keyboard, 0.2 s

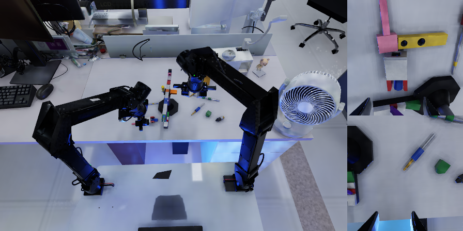R 77 656 525, 1 98 20, 100 1 -9, 31. L -139 755 488, 13 94 31, -7 -30 95, 50. Camera 835, -1 84 54, 100 1 0

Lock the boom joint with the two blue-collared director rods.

-
